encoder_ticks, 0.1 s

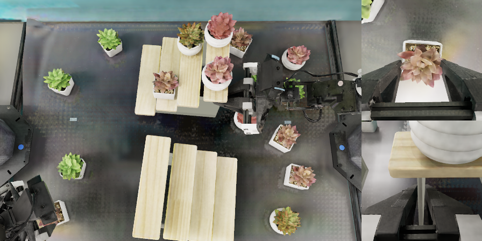R joints -21 0 59 -26 -39 14, 97 -77 125, 7 92 -38, 100 -7 1, 7. L joints -61 -10 55 26 48 -107, -158 299 62, 16 -29 -94, -88 -48 -1, 46. Camera -166 21 811, 29 -2 -96, 1 -100 2
1805,2048,2725,1757,1603,2204,7,1357,1934,2669,2349,2598,830,46

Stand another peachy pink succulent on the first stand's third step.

1805,2048,2725,1757,1603,2204,0,1357,1935,2670,2351,2597,828,2
